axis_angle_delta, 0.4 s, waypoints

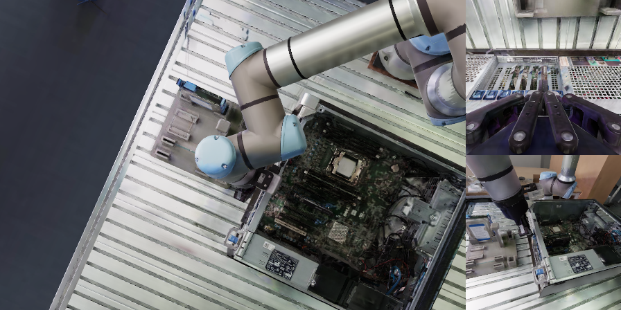R 454 -220 153, 1 34 -94, -100 3 0, 0. Camera 481 -278 1494, -4 -2 -100, -40 92 0

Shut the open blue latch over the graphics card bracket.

position: 0.0 0.1 -0.3; rotation: 0.96 0.29 0.03 0.2; gripper: 0.0
